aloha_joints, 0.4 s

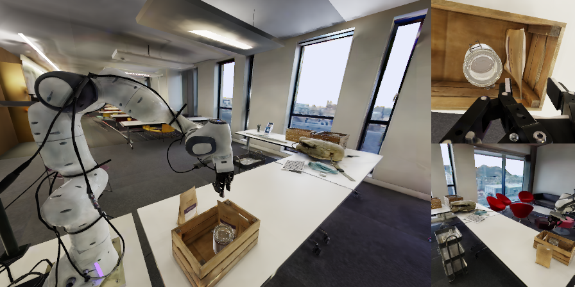R joints -20 -6 0 -133 11 137 47, 510 -162 278, 19 6 -98, 94 27 20, 47. Camera 93 -650 684, 57 78 -26, 81 -58 3
[-0.345, -0.106, -0.006, -2.328, 0.191, 2.386, 0.827, 0.54]

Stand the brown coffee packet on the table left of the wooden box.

[-0.343, -0.073, -0.003, -2.339, 0.193, 2.436, 0.806, 0.99]
